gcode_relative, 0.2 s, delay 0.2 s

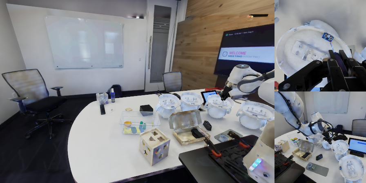R 494 -396 264, 32 -28 -91, 32 93 -17, 14. Camera -150 634 655, 89 -29 -35, -29 -96 3

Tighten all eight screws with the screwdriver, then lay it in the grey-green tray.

G91 G1 X1.1 Y0.1 Z-1.3 A0.0 B0.0 C-0.1 S0.0
